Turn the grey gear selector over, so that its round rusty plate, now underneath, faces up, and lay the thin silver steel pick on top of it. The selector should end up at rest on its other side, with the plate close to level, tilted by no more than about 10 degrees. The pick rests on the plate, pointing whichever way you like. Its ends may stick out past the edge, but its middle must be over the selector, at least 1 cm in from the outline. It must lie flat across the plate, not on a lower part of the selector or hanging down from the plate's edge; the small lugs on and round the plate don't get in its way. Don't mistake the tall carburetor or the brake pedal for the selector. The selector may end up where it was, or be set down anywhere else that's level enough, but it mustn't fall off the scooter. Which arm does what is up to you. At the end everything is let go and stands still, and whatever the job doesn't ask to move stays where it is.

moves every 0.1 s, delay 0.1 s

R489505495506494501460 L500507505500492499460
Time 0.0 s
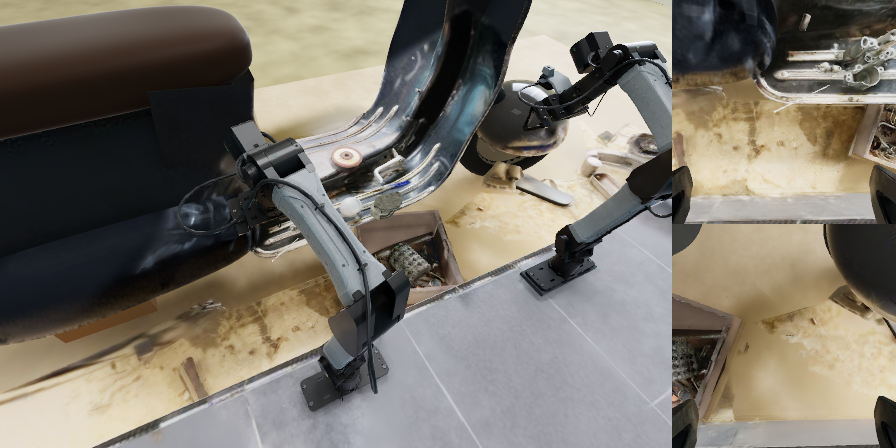C549 R635634457480588543590499544098 L462633373480588544590499543098

R478509490511489501460 L501514509499484499460
R469510485516484502460 L501520514499477499460
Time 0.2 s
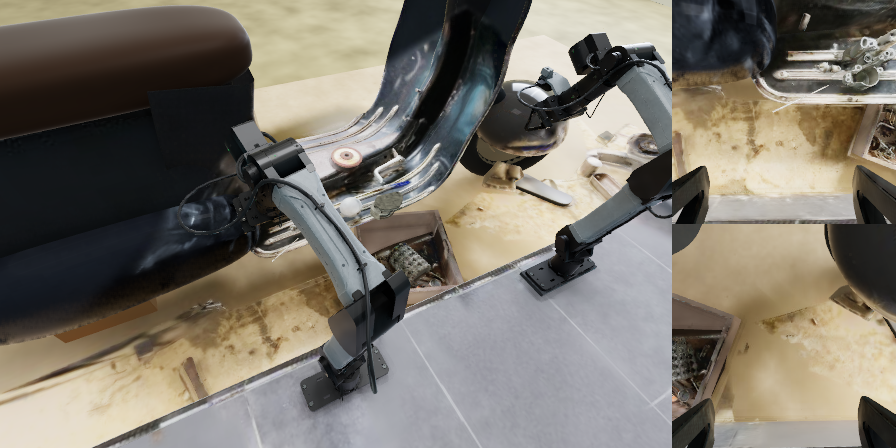C549 R634636456479588542589499546070 L462635374480588543590499544069

R466501486522482503474 L497519514500472500466
R466498491525482504484 L493517514501468500476
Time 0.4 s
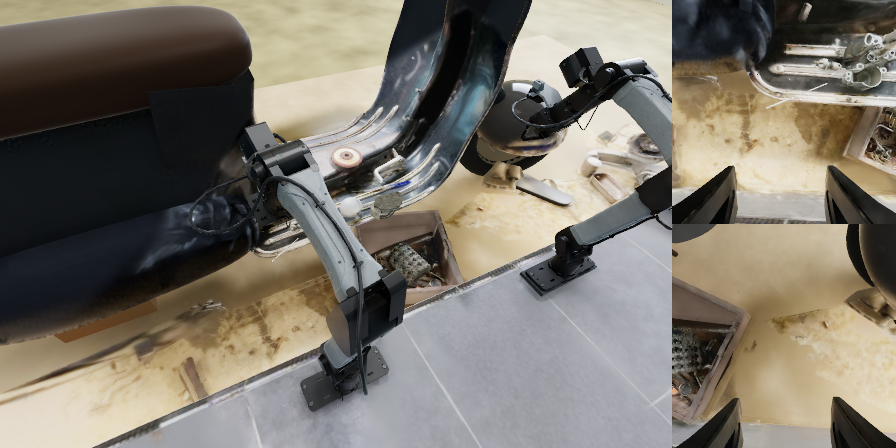C549 R628640452474586544584498554044 L464639376479590539586498551041

R465499494526482504500 L491517515501467501492
R465500496526483504500 L491520516501466500500
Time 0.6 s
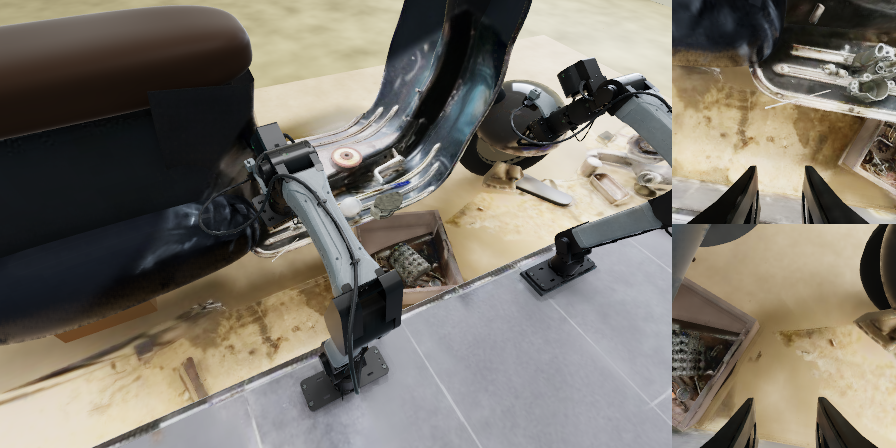C549 R623642448468581548578494562034 L465641378474590536579498561026

R465499496526483504500 L492521515501466501500
R465496496526484505500 L492521514501466501500
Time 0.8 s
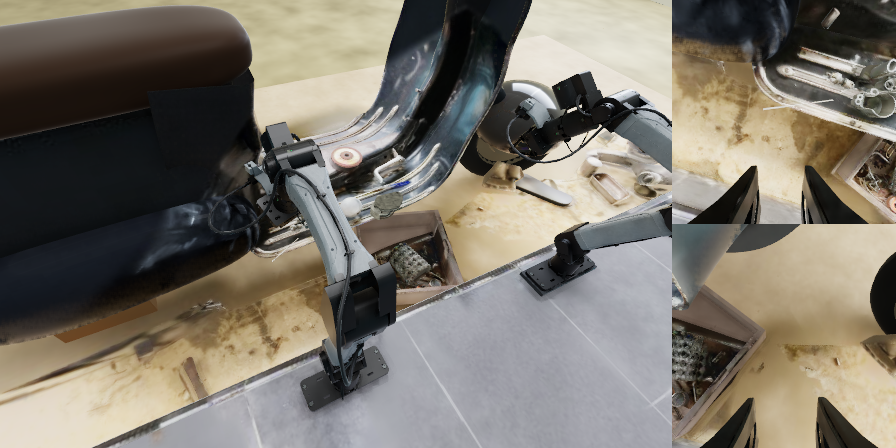C549 R616646444460575552570488571034 L465646381470591529567498574025

R465494496527484505500 L493520513500466501500
R465494496527484505500 L493520513500466501500
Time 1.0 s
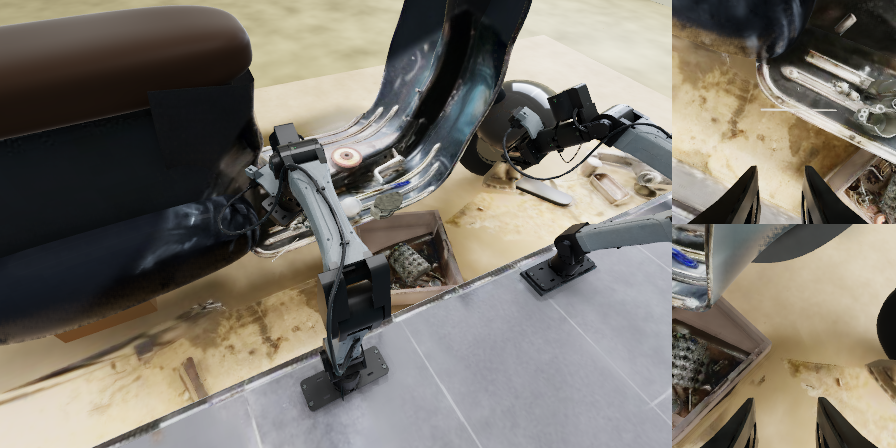C549 R610648442453570555562482576034 L465649384467591524556498583025

R465495496527484506500 L494520512500466501500
R465494497526484507500 L494518511501467502500
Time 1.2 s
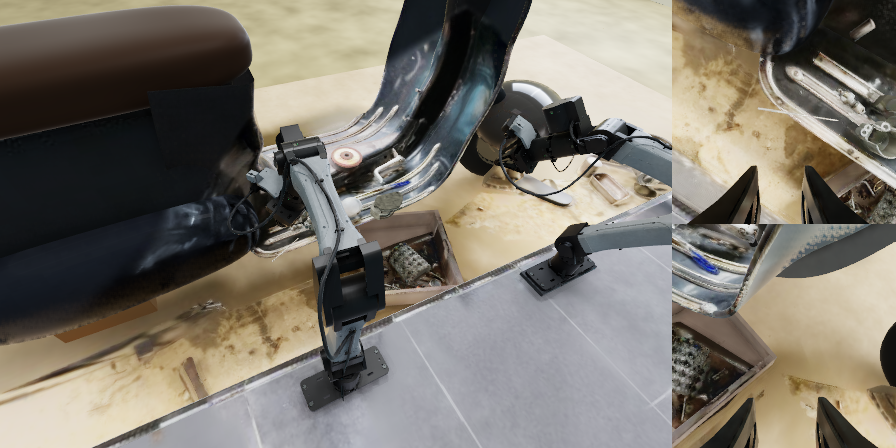C549 R605651439447564556554475580034 L465654386465592517544500590025

R464493497526484507500 L495515511501467503500
R463492497527484508500 L495513511501468503500
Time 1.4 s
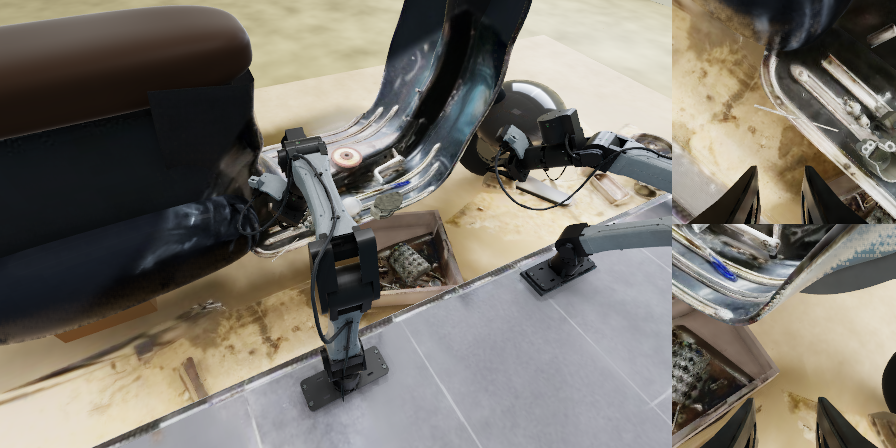C549 R600654438441559556547469583034 L465658389464592512530500595025

R462491496527483509500 L495513509500468503500
R462491496527483509500 L495514506500468502500
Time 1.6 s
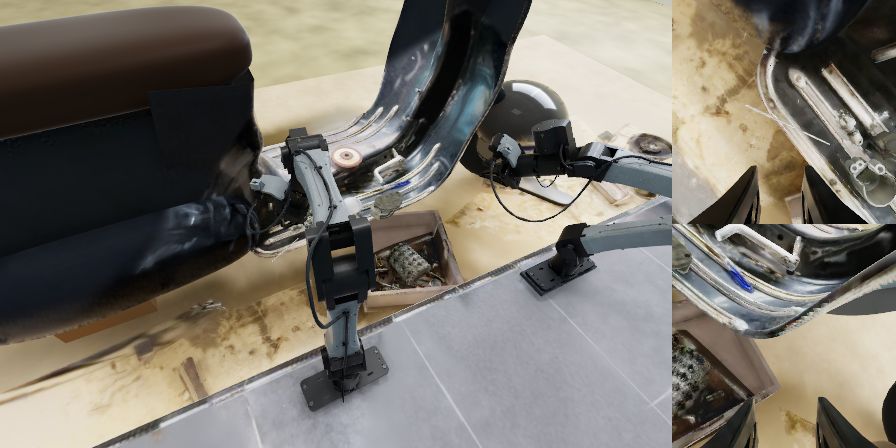C549 R595658436435554554539462584034 L465661392462592508517498599025

R461489496527483510500 L496515502498468502500
R459490495527482510500 L497515499498468502500
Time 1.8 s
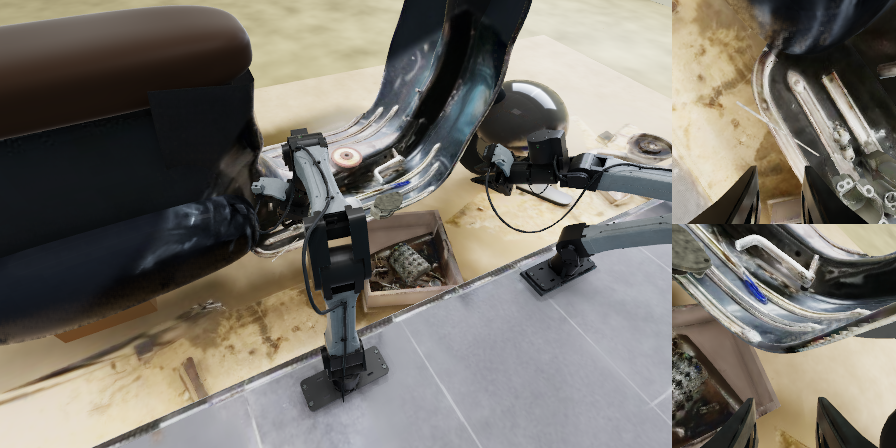C549 R590660434429547553532454583034 L464664395462593503502498600025

R459493495526481510500 L498516498497469502500
R458494494526481510500 L498516496497469501500
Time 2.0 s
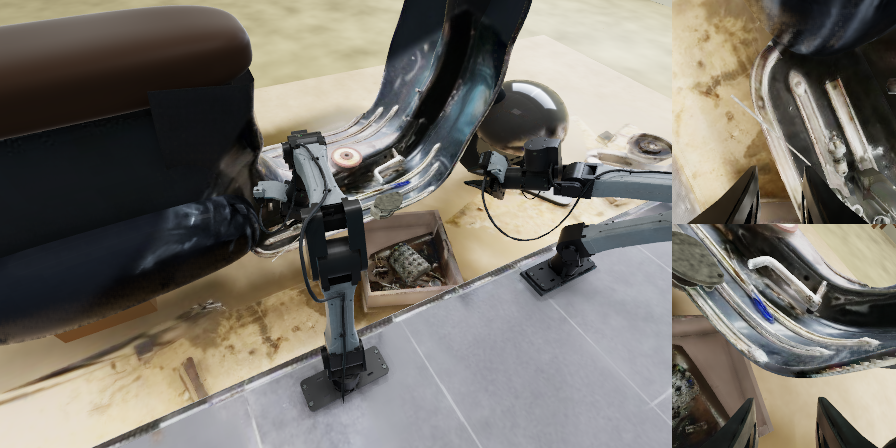C549 R586661434426541553528448580034 L464667396463593499491497600025

R457494492525479511500 L498516495496470501500
R456492489525477512500 L498517493496470501500
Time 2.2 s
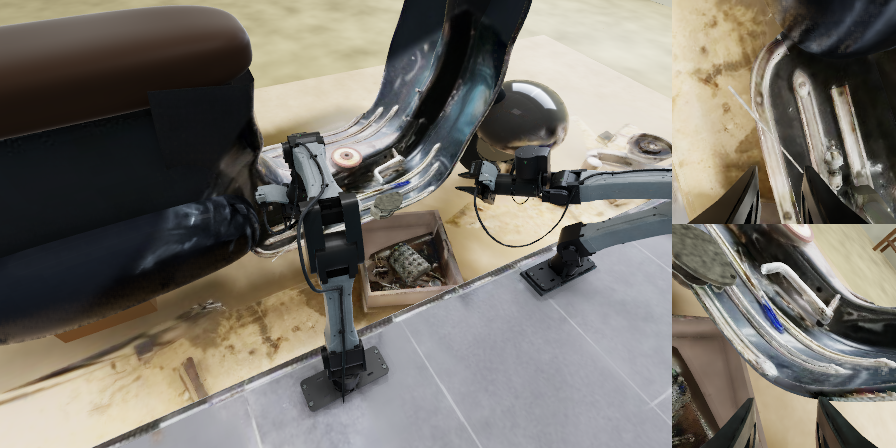C549 R581667434422539550521441578034 L464670397464593494477497597025

R456487488526476513500 L499517492496470500500
R458485487526477514500 L499517491495471500500
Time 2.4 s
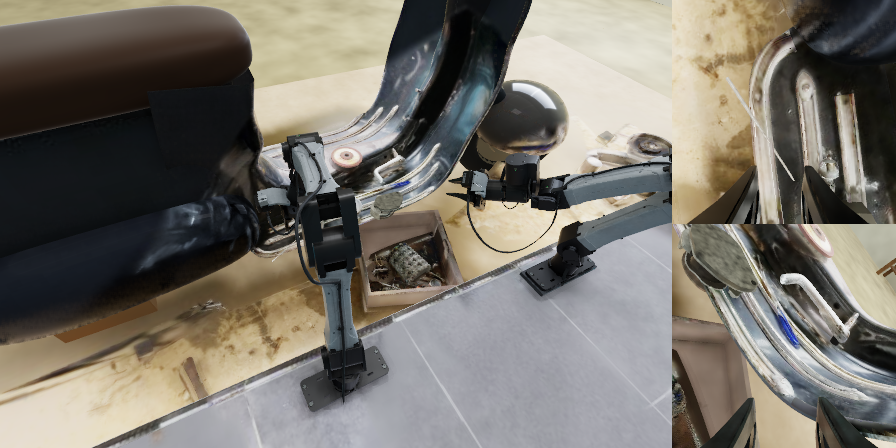C549 R574672433416533543512433574034 L464674399465593489462497592025

R462483486524479513500 L501514491495474499500
R469481486521481513500 L502512490495477498500
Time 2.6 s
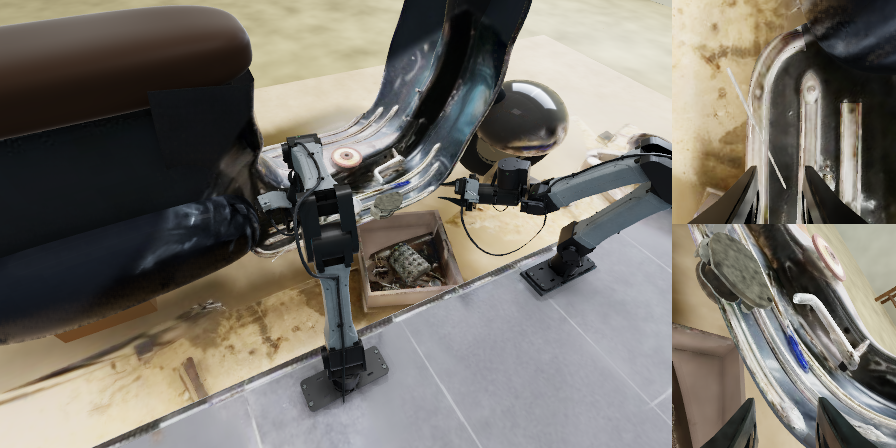C549 R570674432413530539507429570034 L464676400466593486453496588025

R478477488516486512500 L502507487495483498500
R482479489514488511500 L501502486495489498500
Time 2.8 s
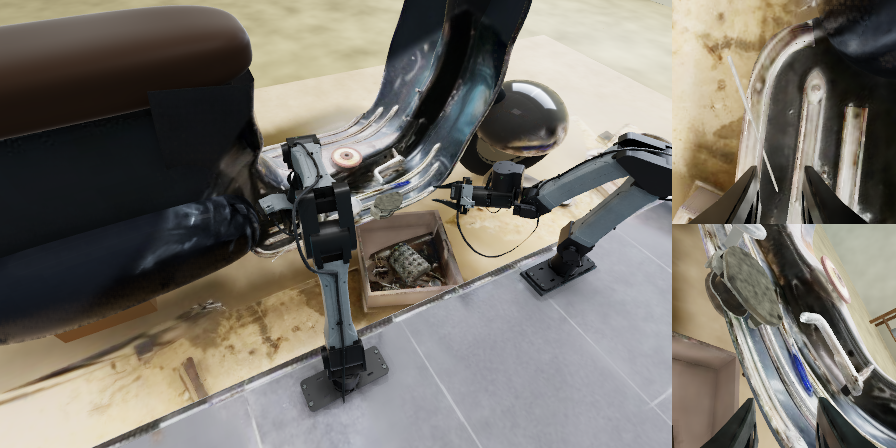C549 R565674431409524534504423564034 L464679400468593483444496583025

R483483490512489509500 L501499485494493498500
R483488490511489507500 L501499485493495498500
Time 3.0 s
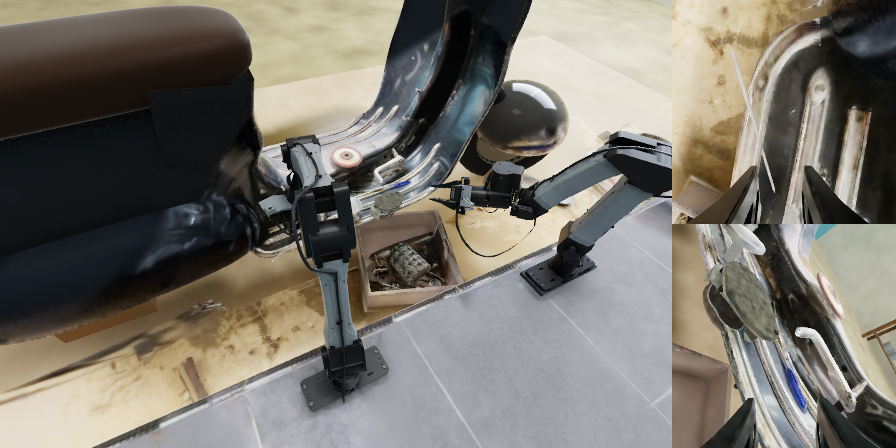C549 R564673431407520532504420560034 L464679400469594483442495581025

R484490490509490506500 L501499485493496498500
R485486491509491507500 L500499486493497498500
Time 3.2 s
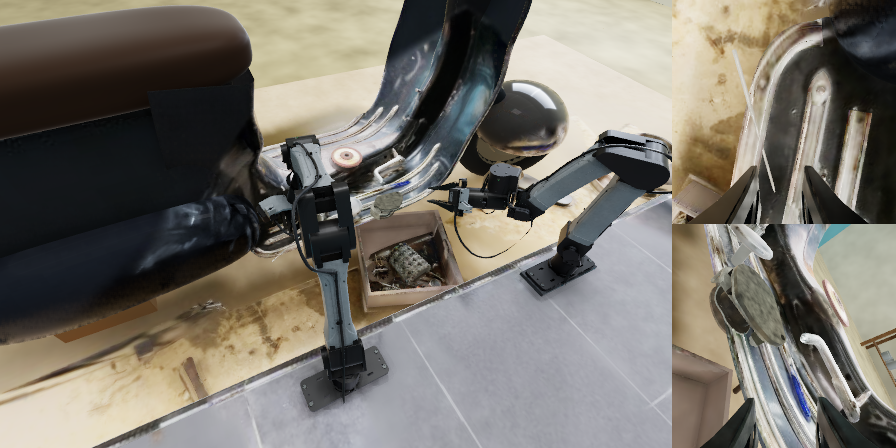C549 R563675430407520530502419559034 L464679400469594483441495581025

R484485492509491508500 L500499486493497498500
R484485493509491508500 L500499486493497498500
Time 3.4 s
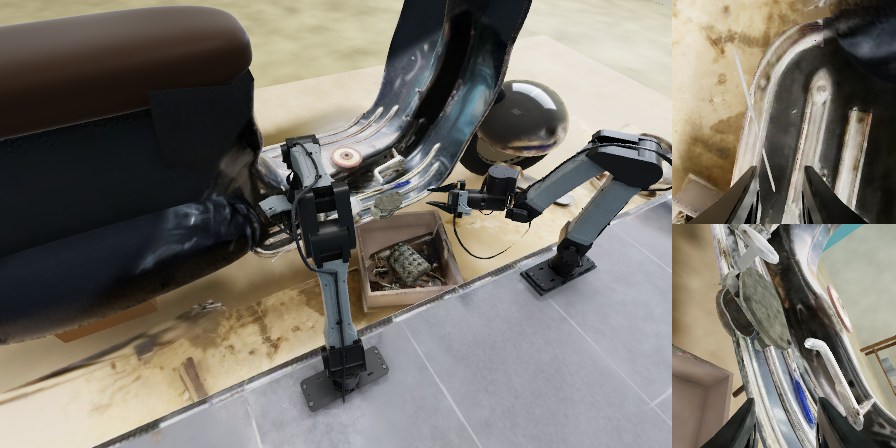C549 R561676429406519527500418557034 L464679400469594483441495581025

R484484493508492507500 L500499486493497498500
R486481494507493507500 L500499486493497498500
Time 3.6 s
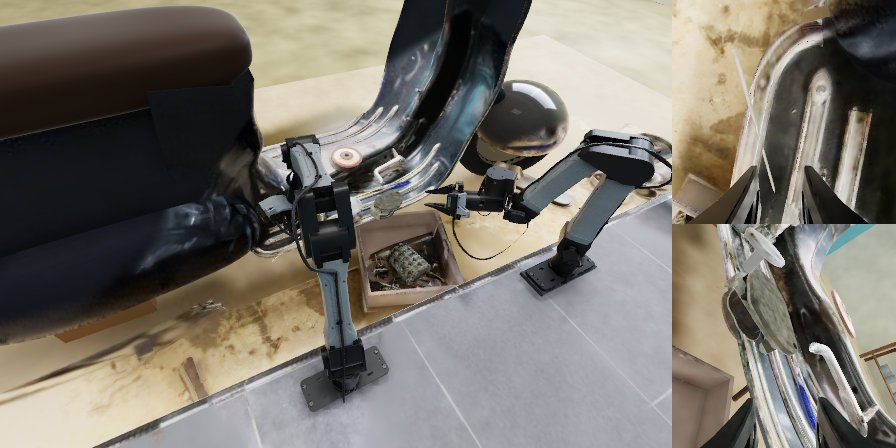C549 R561677429405518526499417556034 L464679400469594483441495581025

R488479495506494507500 L500499486493497498500
R490482496505495507500 L501500486493498499500
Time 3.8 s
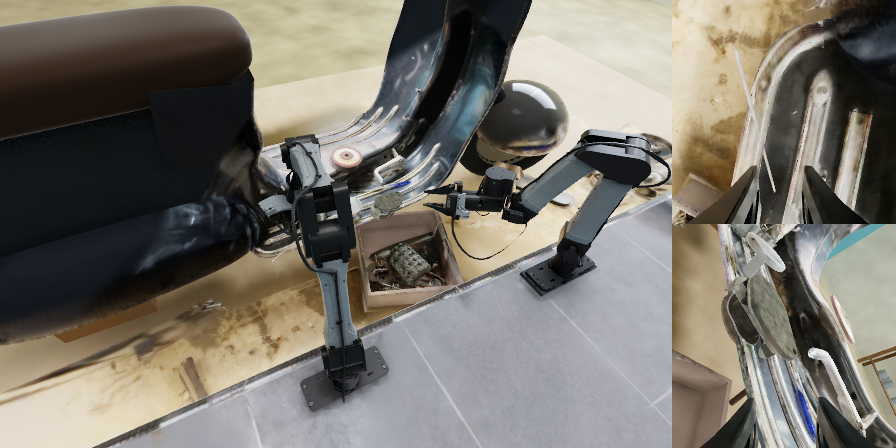C549 R560676429405517524499416554034 L464679400469594482440496580025

R491484496504496506500 L502501488494498499500
R492485496504496505500 L502500492496499499500
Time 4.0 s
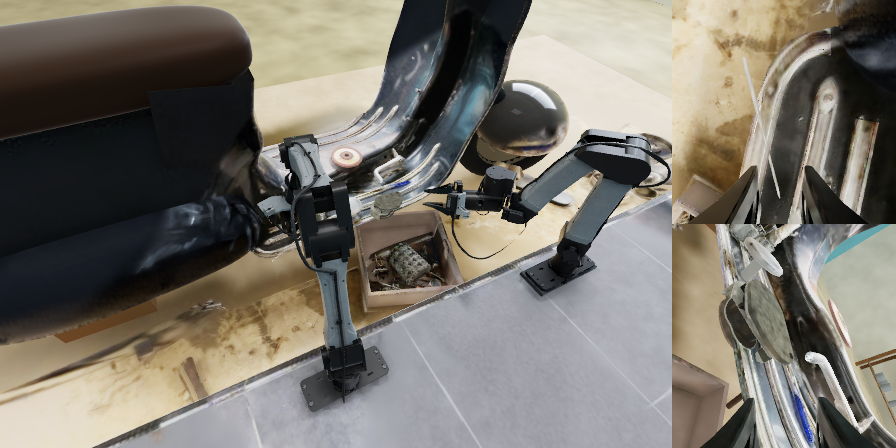C549 R559676428404516524499416554034 L464679398470593479439498579025

R492485497504496505500 L502501494497500499500
R492485496504496505500 L501500495
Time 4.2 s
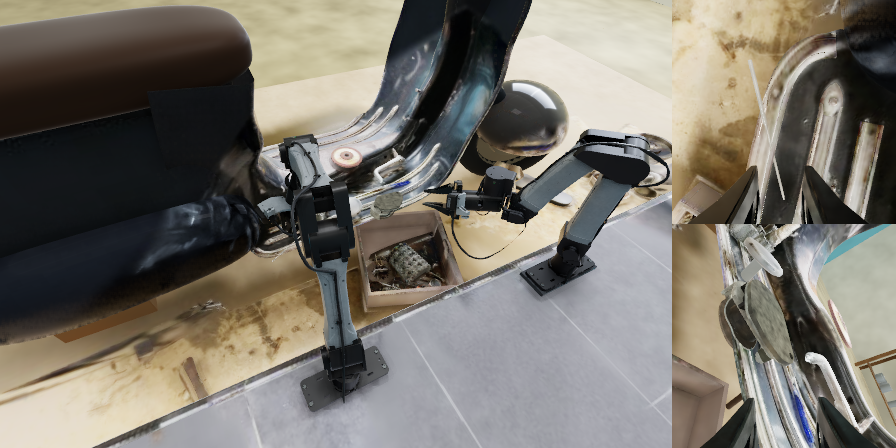C549 R559676428404516524499415553034 L464679398470593479439499579025

R492485497503497505500 L501500496
R492485497503497505500 L501501496
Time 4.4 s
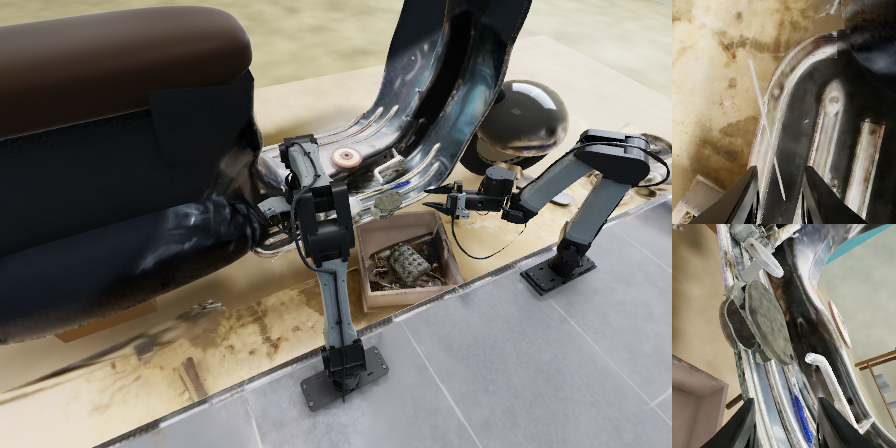C549 R559676428404516524499415553034 L464679398471593479439499579025

R492485497503497505500 L501501496
R492485497503497505500 L501500496
R492485497503497505500 L501500496
R492485497503497505500 L501501496
R493487497503497505500 L501501496
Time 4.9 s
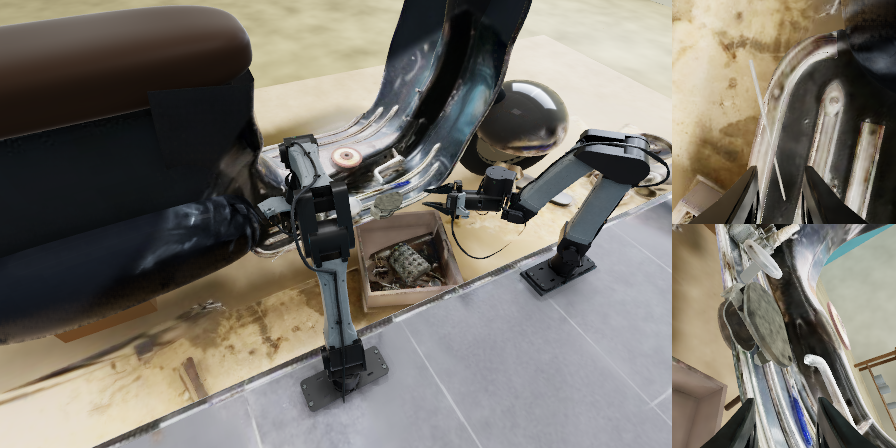C549 R559675428404515523500415553034 L464679398471593479439499579025

R496491498502498503500 L501500496
R498497498 L501501496
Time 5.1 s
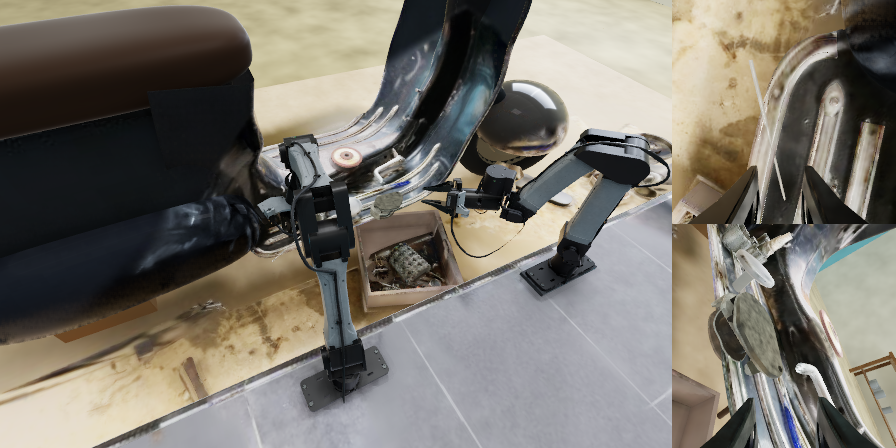C549 R558672428403512522501414551034 L464679398471593479439499579025

L501500496
L501500496
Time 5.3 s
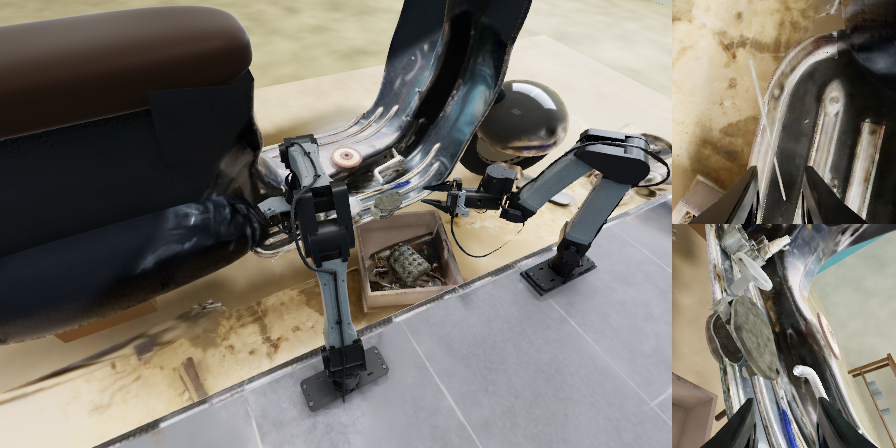C549 R558672428403511522502414551034 L464679398471593479439499579025

L501500496
L501501496
R494504500508499499500 L501508495
R490508500515499499500 L501516495
R486512501520499498500 L501522495
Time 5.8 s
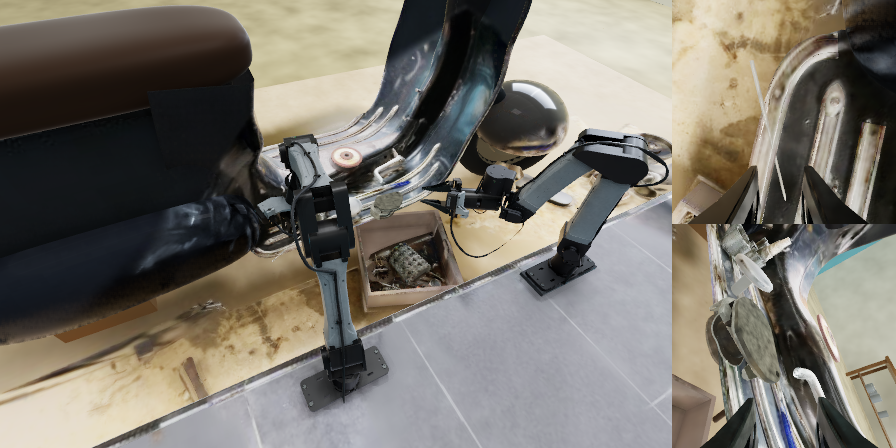C549 R556673427403511521500412547034 L464679397471593477439500579025

R487511502523500498500 L500526497
R487505505526502499500 L499521501
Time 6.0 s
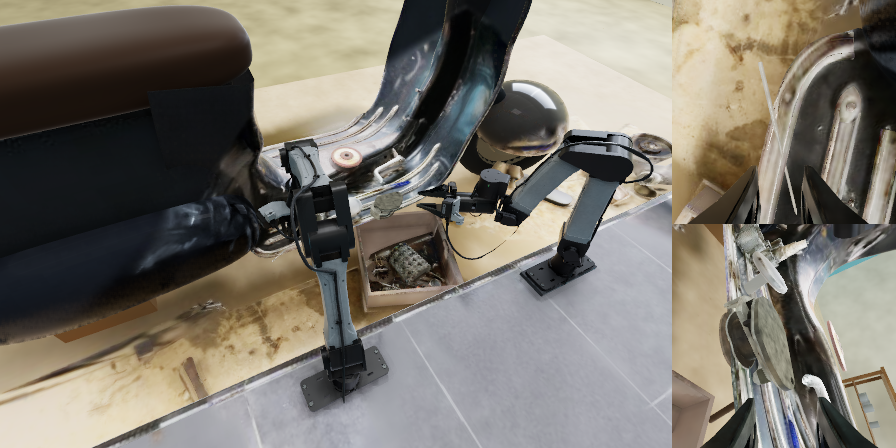C549 R554677426403512519496408538034 L465683395472593475439502579025

R487503506527502500500 L499518503
R486503508525504500500 L499515504
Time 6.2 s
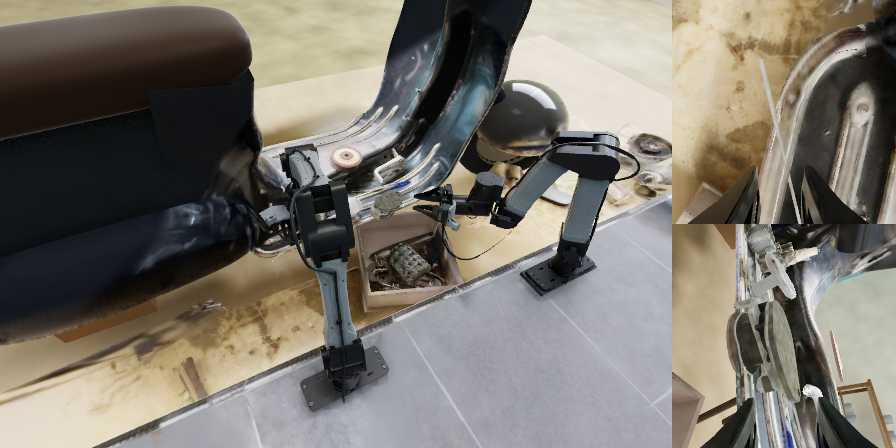C549 R551678425402510518495404526034 L464685395472593475439502579025

R486504510522504501500 L499515503
R485501511518505501500 L500515502
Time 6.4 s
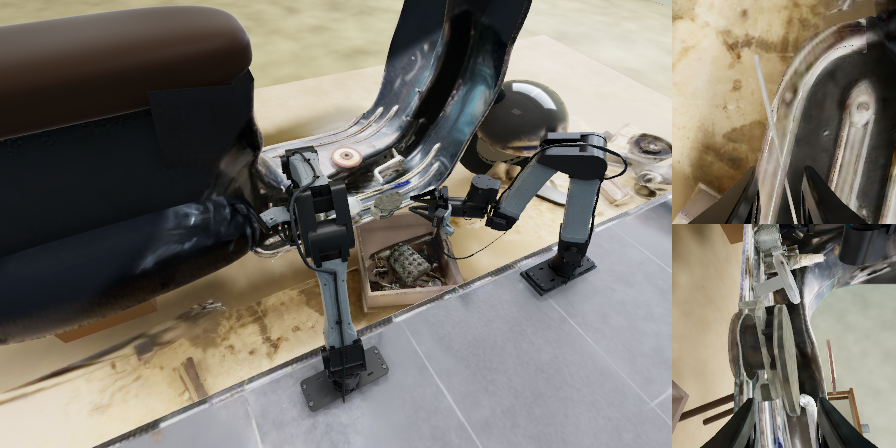C549 R548680426402508518495401516034 L464687396471593476439501579025

R486500511513505502500 L500514501
R488498511510505501500 L500513501
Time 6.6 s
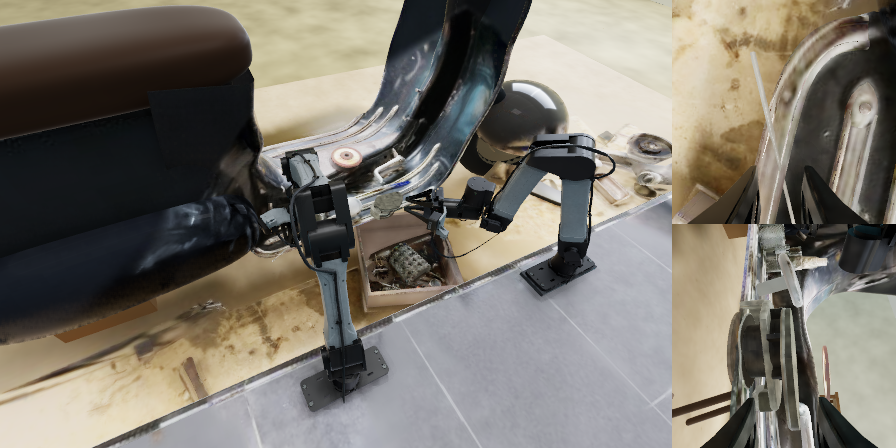C549 R545680426402506519496400508034 L464688396471593476439501579025

R491499510507505501500 L500511501
R493501510504505500500 L500509500
